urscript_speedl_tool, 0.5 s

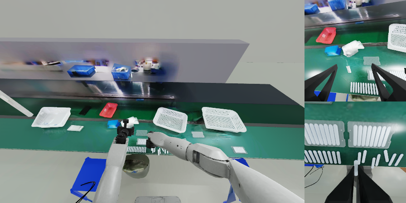R -6 950 351, -2 100 -1, 100 2 0, 9. L -222 762 446, -7 61 79, 99 12 -1, 90. Base. Camera 1012, 0 70 71, 100 0 0

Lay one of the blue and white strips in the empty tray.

speedl(in_tool([0.026, 0.155, -0.014, -0.03, -0.01, -0.13]), a=5) # right
rq_move(237) # right
speedl(in_tool([0.000, 0.000, 0.000, 0.00, 0.00, 0.00]), a=5) # left
rq_move(2) # left
set_base([0.000, 0.000, 0.000])
